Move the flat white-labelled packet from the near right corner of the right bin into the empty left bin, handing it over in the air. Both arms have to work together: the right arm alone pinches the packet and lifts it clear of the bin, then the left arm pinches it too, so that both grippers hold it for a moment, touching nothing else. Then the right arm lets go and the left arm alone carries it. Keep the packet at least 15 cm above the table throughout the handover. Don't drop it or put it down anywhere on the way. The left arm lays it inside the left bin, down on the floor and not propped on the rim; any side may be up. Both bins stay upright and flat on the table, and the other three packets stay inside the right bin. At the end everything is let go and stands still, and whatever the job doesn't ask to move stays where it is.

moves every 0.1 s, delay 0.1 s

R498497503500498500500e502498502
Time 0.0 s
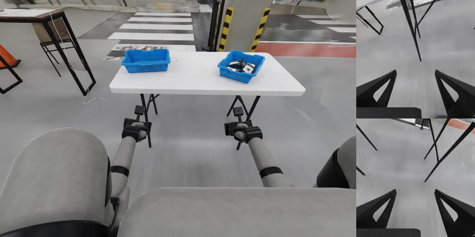C546 R583653390511565575598481502089e576601272 L448651390487564576597522498089e457601272

R493492510501493501500e509494506 L497502498
R486482519501487501500e518487513 L497502498
R482472527501481500500e526478520 L498501498
R482466528501476499500e533469524 L498501499
R488462523499474498500e538460525
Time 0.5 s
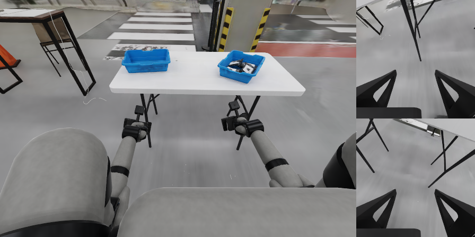C546 R575646397493564577595482524089e583594277 L448651390487564576597522498089e457601272

R499461516496474496500e541451525
R512460508493475495500e541443523
R527457500491477494500e539435518
R543454492489481493500e537430511
R556451485488486493500e532428504
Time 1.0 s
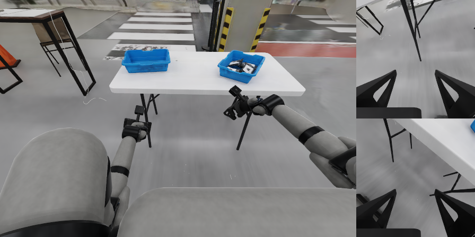C546 R575628399464574557573484566089e602569287 L448651390487564576597522498089e457601272

R565446480488490494500e527428496
R568443475489494495500e522432489
R566443472490497496500e517438484
R558446470492499497500e512447481
R549453473494501499500e509458481
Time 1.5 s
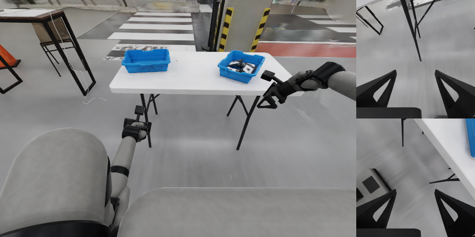C546 R604604386463586534561495579089e614537284 L448651390487564576597522498089e457601272

R536463478495502500500e505469485
R522478486497502500500e502482491
R507490495e501493496
R500498499
hold
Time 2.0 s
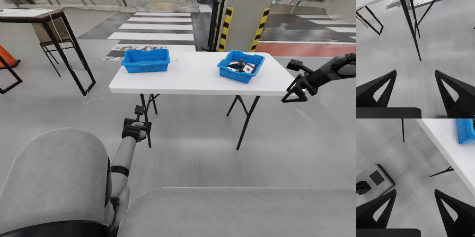C546 R617592378464588530562499578089e616525278 L448651390487564576597522498089e457601272

hold
hold
hold
L498495504499502499500e495496503
L490479513497506497500e480485513
L479454525494510494500e461468525
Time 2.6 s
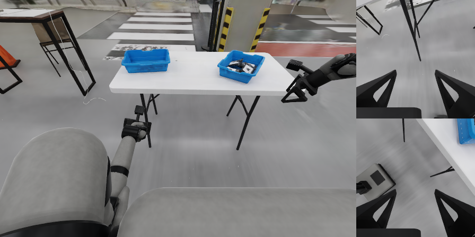C546 R616592378464588529562499578089e616525278 L448651390490566575598521495089e454598273

L467423532494513493500e447448534
L461395530494514492500e441430535
L460377517493512491500e443417528
L464368503493510490500e451411518
L472373491495507489500e462415507
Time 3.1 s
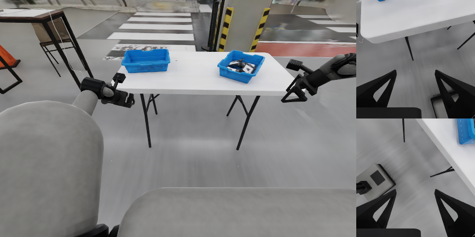C546 R616592378464588530562499578089e616525278 L436616399516575564596503473089e432575285

L481394484497504491500e474431498
L490432486498503495500e486456496
L496473493e495482498
L501499497
L502505498
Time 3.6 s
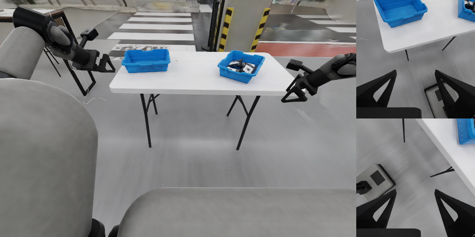C546 R616592378464588530562499578089e616525278 L428572395530575558593489465089e420546286

L501503499
L501503499
L501503499
L501502499
L501502499
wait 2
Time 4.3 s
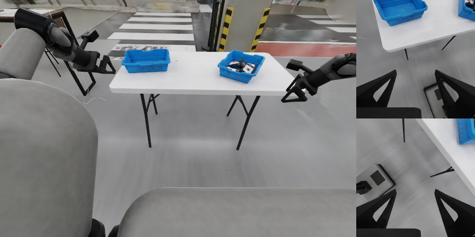C546 R616592378464588530562499578089e616525279 L428573394531576558593488465089e421546287

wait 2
B505499501
B510497501
B514496501
B517495502
B518494502
B518494502
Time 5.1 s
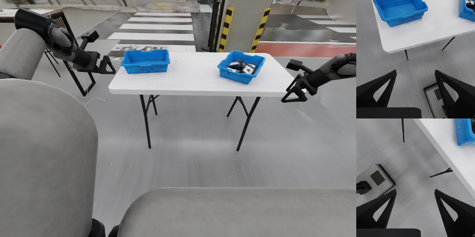C545 R614588380463588529561499579089e615522280 L425570394530576558594488467089e420543285

B518494502
B518494502
B518494502
B518494502
B518494502
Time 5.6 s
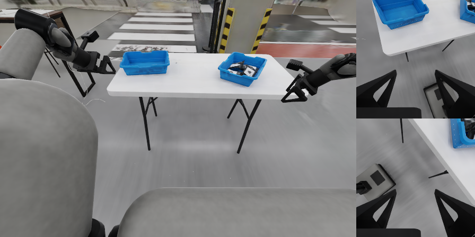C546 R617593376464588530562499578089e616527276 L428574392531576557593488465089e420548284

B518494503
B518494503
B518494502
B518494502
B518493502
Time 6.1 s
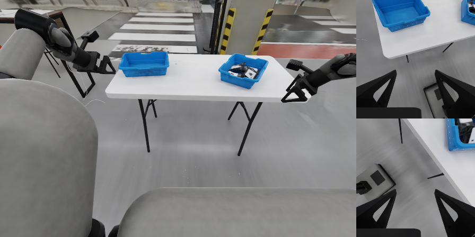C546 R613593371464588530562499578089e612527271 L424575387531576557593488466089e417548279

B518493502
B518494502
B518494502
B518494502
B518494503
